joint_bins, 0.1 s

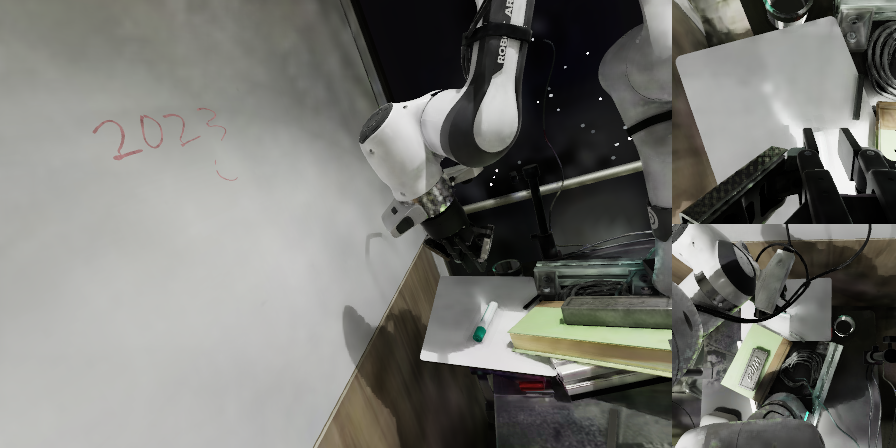R joints 8 -10 2 -160 -27 135 -39, 321 -5 156, -14 -36 -92, -94 34 1, 22. Camera 212 608 451, 50 -85 -19, -83 -40 -39

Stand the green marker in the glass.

137 144 137 141 119 114 151 106
